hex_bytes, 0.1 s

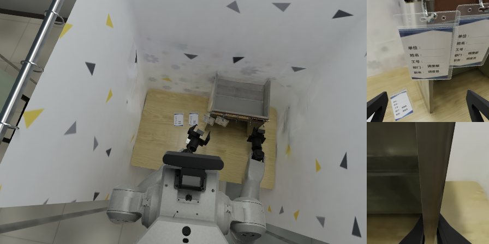R 496 1377 415, 15 34 93, 99 0 -16, 12. L 135 1275 380, 48 29 83, 86 3 -51, 89. Camera 1564, 1 95 32, 100 -1 0

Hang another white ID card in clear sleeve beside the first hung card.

8008008008008008006CF800800800800800800000
